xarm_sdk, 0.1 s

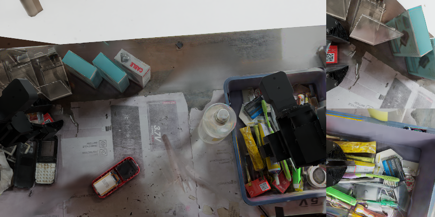R 237 -204 47, 0 -1 -100, 25 -97 1, 9. L 358 296 16, 26 -42 -87, -85 -53 0, 43. Camera 170 44 916, 20 -2 -98, -8 -100 0
right.set_servo_cartesian([237.2, -203.8, 47.5, 179.5, 0.0, 14.7])
right.set_gripper_position(74)
left.set_servo_cartesian([358.4, 296.2, 16.4, 179.7, -29.5, -58.2])
left.set_gripper_position(349)

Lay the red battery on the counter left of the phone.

right.set_servo_cartesian([237.0, -203.7, 47.6, 179.6, -0.1, 14.7])
right.set_gripper_position(0)
left.set_servo_cartesian([357.4, 296.4, 17.2, 179.5, -29.3, -58.0])
left.set_gripper_position(329)
